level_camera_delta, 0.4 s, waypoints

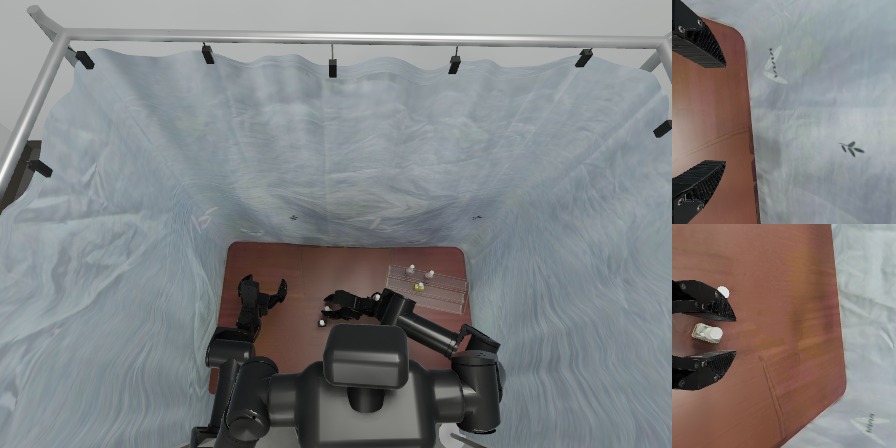R -40 1403 267, -70 70 15, 20 0 98, 36. L -243 1260 342, 13 56 82, 99 -1 -15, 105. Camera 1486, 0 92 40, 100 0 0

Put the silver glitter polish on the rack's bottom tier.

R501518498500500500501 L500500500500500500500
